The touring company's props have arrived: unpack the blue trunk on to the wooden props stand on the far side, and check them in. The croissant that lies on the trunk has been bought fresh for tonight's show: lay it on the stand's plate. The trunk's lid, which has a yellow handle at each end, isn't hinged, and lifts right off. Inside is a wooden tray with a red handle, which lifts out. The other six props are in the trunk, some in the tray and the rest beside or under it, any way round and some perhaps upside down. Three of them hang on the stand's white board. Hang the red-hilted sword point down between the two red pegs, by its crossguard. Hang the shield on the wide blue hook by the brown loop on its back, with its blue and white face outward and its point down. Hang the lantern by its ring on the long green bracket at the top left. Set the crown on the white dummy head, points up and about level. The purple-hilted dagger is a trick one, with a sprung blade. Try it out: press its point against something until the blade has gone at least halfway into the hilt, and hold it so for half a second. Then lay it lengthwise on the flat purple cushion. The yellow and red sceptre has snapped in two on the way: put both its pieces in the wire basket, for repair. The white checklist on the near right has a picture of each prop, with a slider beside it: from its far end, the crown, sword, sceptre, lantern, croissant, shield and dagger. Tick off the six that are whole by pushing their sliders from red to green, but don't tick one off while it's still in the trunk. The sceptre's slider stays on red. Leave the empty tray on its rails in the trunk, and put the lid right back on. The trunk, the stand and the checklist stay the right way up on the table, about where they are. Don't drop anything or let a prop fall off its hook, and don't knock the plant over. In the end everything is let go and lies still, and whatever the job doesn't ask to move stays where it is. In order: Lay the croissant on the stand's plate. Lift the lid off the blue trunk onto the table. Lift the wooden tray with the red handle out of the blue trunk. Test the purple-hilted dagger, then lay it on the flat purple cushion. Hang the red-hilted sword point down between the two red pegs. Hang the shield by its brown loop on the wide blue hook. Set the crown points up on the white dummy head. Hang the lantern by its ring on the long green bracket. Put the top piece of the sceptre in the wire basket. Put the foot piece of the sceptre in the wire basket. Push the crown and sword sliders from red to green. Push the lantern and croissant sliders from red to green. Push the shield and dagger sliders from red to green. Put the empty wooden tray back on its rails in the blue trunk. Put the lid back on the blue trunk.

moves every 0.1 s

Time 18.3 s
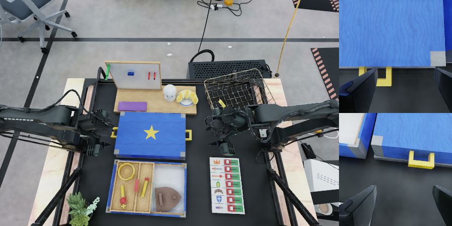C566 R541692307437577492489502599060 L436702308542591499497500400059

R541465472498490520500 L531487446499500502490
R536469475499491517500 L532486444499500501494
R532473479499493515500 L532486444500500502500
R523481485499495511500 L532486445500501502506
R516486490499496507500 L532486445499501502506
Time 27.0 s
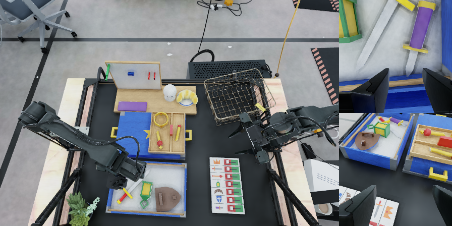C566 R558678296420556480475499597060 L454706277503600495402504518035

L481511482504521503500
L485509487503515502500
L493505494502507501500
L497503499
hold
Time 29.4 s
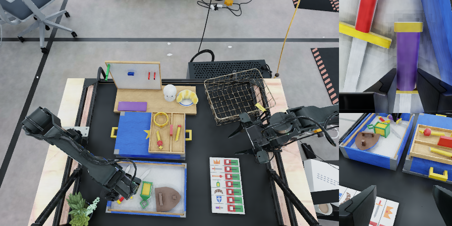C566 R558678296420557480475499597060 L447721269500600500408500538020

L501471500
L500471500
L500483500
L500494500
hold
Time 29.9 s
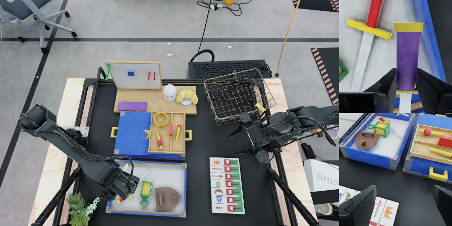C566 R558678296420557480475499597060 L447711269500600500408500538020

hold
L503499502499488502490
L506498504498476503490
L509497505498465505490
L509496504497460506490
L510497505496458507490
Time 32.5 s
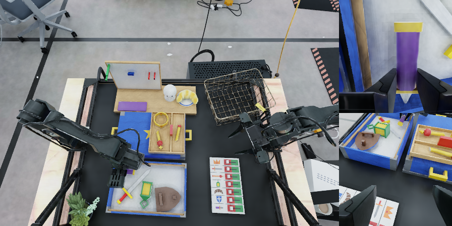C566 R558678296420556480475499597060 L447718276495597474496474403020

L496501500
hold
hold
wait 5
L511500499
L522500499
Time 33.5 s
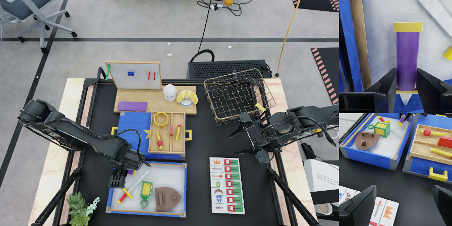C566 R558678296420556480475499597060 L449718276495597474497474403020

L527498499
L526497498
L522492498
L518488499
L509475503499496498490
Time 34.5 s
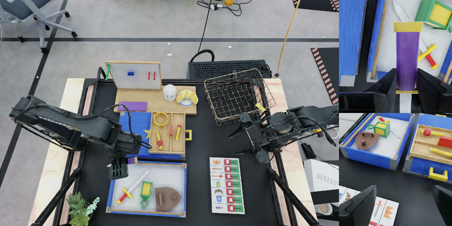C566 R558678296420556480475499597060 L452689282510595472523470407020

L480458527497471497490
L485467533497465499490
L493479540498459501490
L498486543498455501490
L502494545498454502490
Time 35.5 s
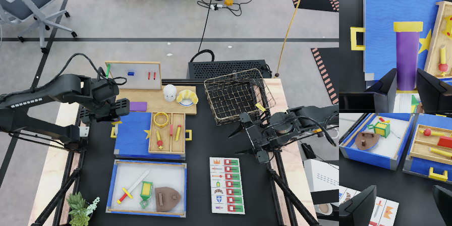C566 R558678296420556480475499597060 L446676323530595500594470517020

L488500543497454499490
L486500542497454498490
L488507543497454498490
L491512543496455499490
L499523539496459501490
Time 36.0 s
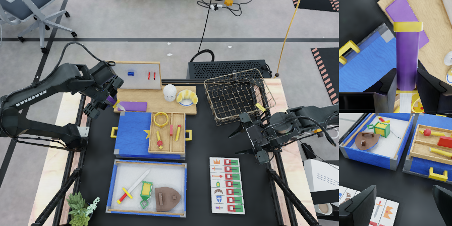C566 R558678296420556480475499597060 L440679342525596516558472577020

L506531536496464501490
L515544530495472503490
L519553526494476504490
L517554519496480504490
L512550516497482504490
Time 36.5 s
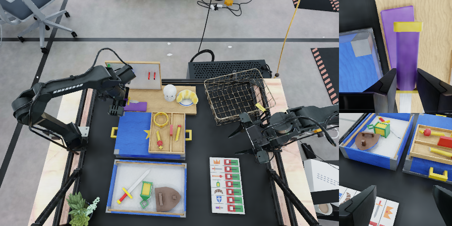C566 R558678296420556480475499597060 L447703357509598516512483598020

L506538510498487503490
L504527507498491502490
L502523506499495501490
L501524507
L500519504
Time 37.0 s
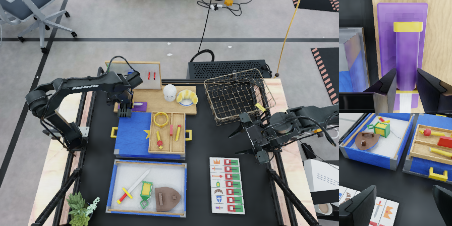C566 R558678296420556480475499597060 L448718360504599515501485599020

L501513502
L501506501
L501502501
hold
hold
L500500501501500500514
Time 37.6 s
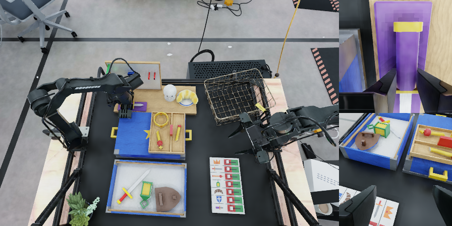C566 R558678296420556480475499597060 L448720360504599515501485599020

L500500501501500500513
L500491499500500500511
L500482497
L500472495
L499469492
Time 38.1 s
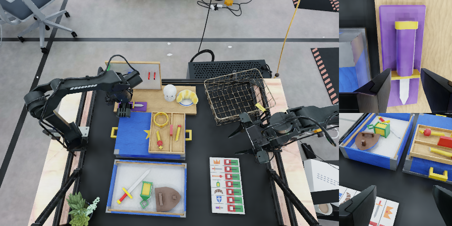C566 R558678296420556480475499597060 L448713359504599515502485599032

L499473479
L500479469
L500486461501511501500
L500489458501522503500
L501494459502535505500
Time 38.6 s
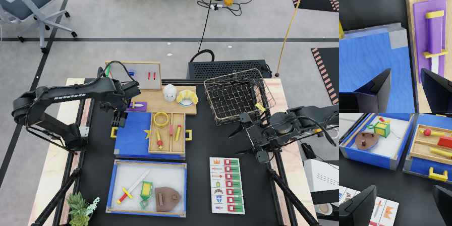C566 R558678296420556480475499597060 L448704342504599515522485596032

L500498462502542507500
L500500467503545507500
L500501469503545507500
L501502471503546507500
L501502472503546507500
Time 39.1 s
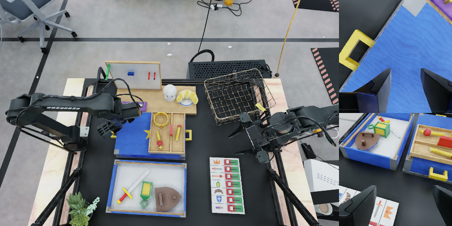C566 R558678296420556480475499597060 L448704325505599515585488551032

L501501473503545507500
L500502473503545507500
L500502473503546506500
L500503473504546506500
L501502473504545507500
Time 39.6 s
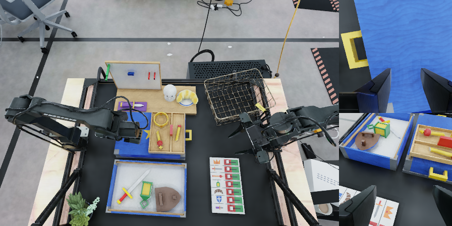C566 R558678296420556480475499597060 L448705312506599515597498474032

L501502473504545507500
L501502473504545506493
L501502473504546506493
L501501472504546506500
L501501472504545506500
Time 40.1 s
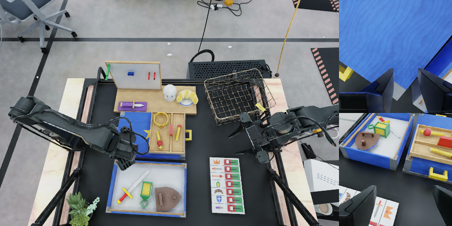C566 R558678296420556480475499597060 L448706298507598516549511413025

L501502473505545507511
L501502473505546507511
L502501472505546506507
L501502472504545506500
L501502472505545506500
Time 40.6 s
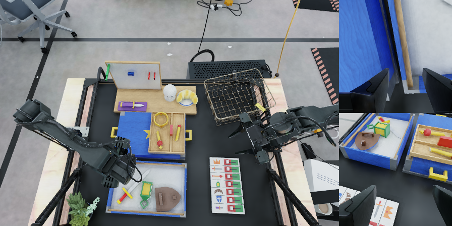C566 R558678296420556480475499597060 L449707285508598517471519406036

L501502473505545506500
L501501472505546506500
L501501473506546506500
L501502472506545506500
L501502473506545506500
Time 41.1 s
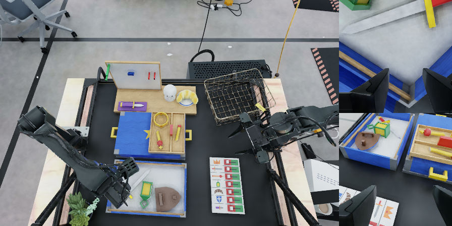C566 R558678296420556480475499597060 L449708271511598517411518457036

L501502472506545506500
L501501472506545506500
L500501472507546506500
L500502473507546505500
L501501474507543505500
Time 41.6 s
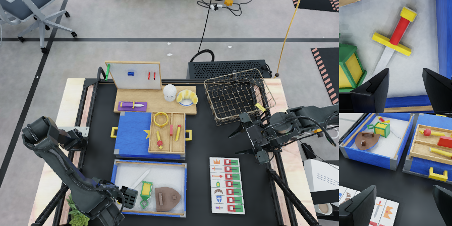C566 R558678296420556480475499597060 L449709257514597517407507535036

L501501476506539505500
L501501482505529503500
L500501487504522502500
L500501493502511501500
L501500497500503500500
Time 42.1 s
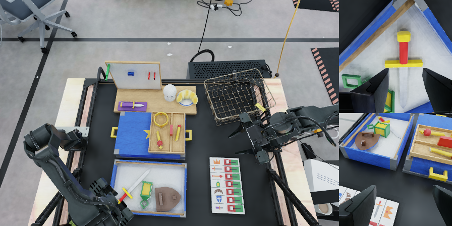C566 R558678296420556480475499597060 L449710250516597517428500569036

hold
hold
hold
hold
L501513501500500500491
L502525502500500500491
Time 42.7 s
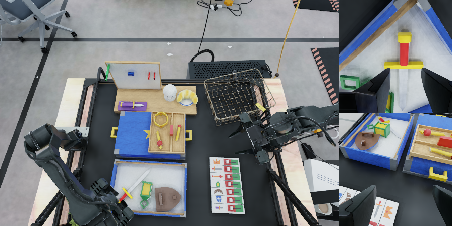C566 R558678296420556480475499597060 L450711251516597517427500568033

L502528501500500500494
L501524500
L501518500
L500513500
L500507500500500500473
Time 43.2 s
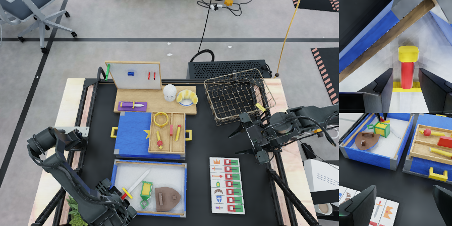C566 R558678296420556480475499597060 L450723251516597517427500568021

L500502500500500500473
L501500500500500500486
L501500500500500500488
L500499499500500500488
L500500500500500500488
L500494500
L500488500
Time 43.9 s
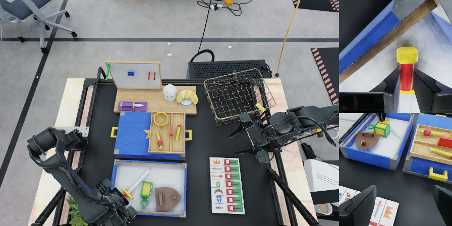C566 R558678296420556480475499597060 L450722251516597517427500568013

L500479499
L501473500
L501475499
L500480500
L500489500
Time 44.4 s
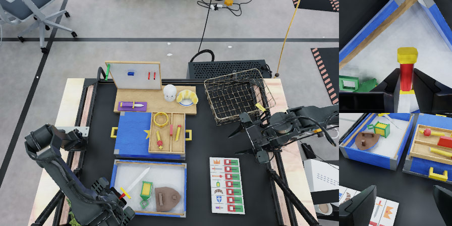C566 R558678296420556480475499597060 L450712251516597517427500568013

L500495500
hold
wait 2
L503495512498491495490
L507491523497482491490
L511486539496469485490
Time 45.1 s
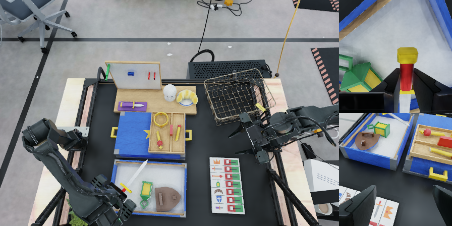C566 R558678296420556480475499597060 L452709257521596518417508555013

L513482548495463480490
L513480553494459478490
L513480554494459477490
L514480555493459476490
L514479555493459475490
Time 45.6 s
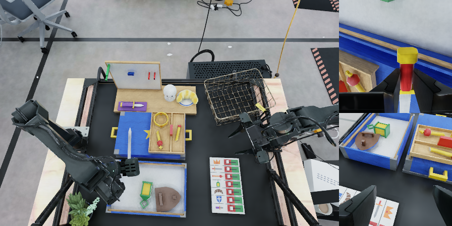C566 R558678296420556480475499597060 L459698284541586532412546488013

L513479555492460475490
L512479554493460474490
L512479554493461473490
L512479554493462472490
L512479554493463471490
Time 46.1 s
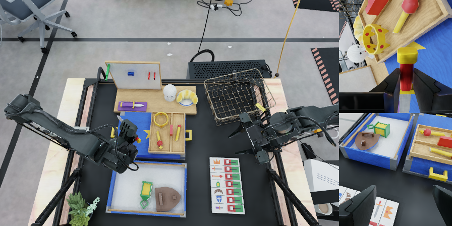C566 R558678296420556480475499597060 L464689308548571552461570440013

L512478554494463470490
L511478554495463469490
L511478553496464468490
L511479553497465467490
L512478553498466466490
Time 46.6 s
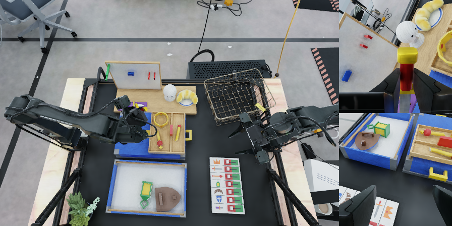C566 R558678296420556480475499597060 L471677338538548579549562438013

L511478554500467466490
L510478554502468465490
L510482550503470466490
L509486547504472467490
L507496538504478474490
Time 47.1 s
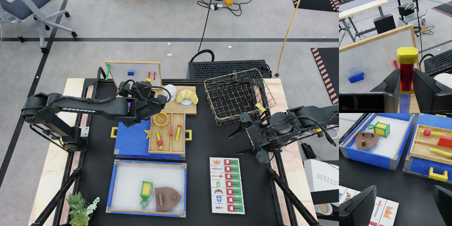C566 R558678296420556480475499597060 L475669363514528595596519480013

L506504530504483479490
L505511520503488486490
L504515515503491489490
L502509508502496494490
L501503503
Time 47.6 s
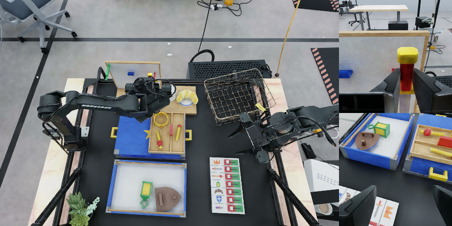C566 R558678296420556480475499597060 L477674371503522598600500497013

hold
hold
hold
L499501507
L499501513
L499501518
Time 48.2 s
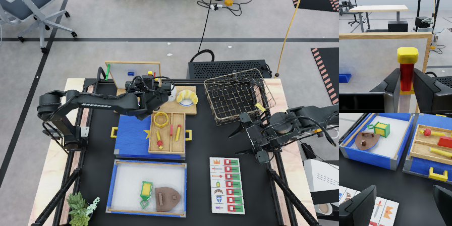C566 R558678296420556480475499597060 L477674374504522598600500496013

L500501518
L500501517
L500501516
L500504510
L500506503
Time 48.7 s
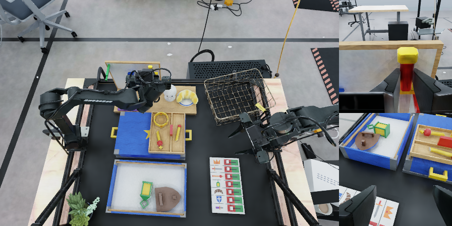C566 R558678296420556480475499597060 L477675382504522598600500496013

L500508500
L500508500
L500505500
hold
hold
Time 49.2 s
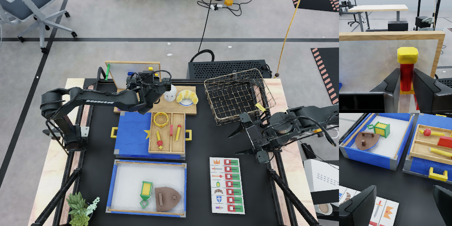C566 R558678296420556480475499597060 L477677382504522598600500496013

hold
R487507488499501498475 L500500500500499500514
R474513477499502497475 L501500500500499500513
R461521465500503496484 L501500500500500500511
R455525459500503495500
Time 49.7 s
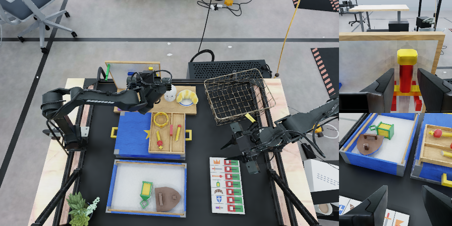C566 R547683285422560481477500597037 L477677382503522598600500497025

R452528455500503495500 L499499492
R452527456500504495500 L499497484
R452527454500503495500 L498495472499502500500
R452526454500503495500 L496493465499503500500
R455525458500503495500 L489497459496513505500
